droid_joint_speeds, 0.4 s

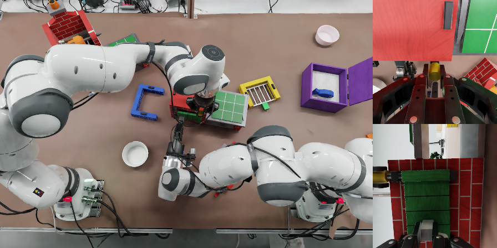R joints 82 59 10 -90 -89 79 -122, 284 56 94, 99 -17 1, 1 -3 -100, 19. L joints -33 29 -33 -100 10 118 -57, 287 -29 171, -16 5 -99, -20 -98 -1, 19. Camera -68 31 1063, 32 0 -95, 1 -100 0

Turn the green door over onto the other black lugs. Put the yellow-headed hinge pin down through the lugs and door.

[-0.01, 0.00, 0.00, -0.01, 0.01, 0.01, 0.01, 1.00, 0.02, -0.10, -0.03, 0.10, -0.07, -0.18, 0.03, 1.00]
